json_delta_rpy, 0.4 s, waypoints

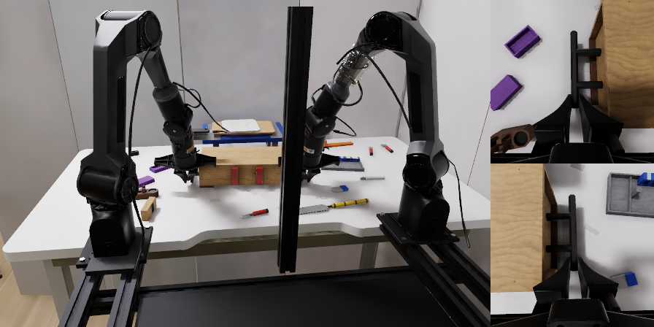R 291 -148 24, 45 -4 -89, -9 -100 0, 12. L 320 181 25, 45 -4 -89, -9 -100 0, 12. Camera -617 126 475, 91 -10 -40, -11 -99 0

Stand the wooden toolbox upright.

{"right": {"position": {"x": -28.2, "y": -4.0, "z": 53.3}, "rotation": {"roll": -0.7, "pitch": -5.8, "yaw": 0.2}, "grip": 0.10}, "left": {"position": {"x": -27.3, "y": -3.0, "z": 54.2}, "rotation": {"roll": -0.2, "pitch": -6.2, "yaw": -0.2}, "grip": 0.09}}
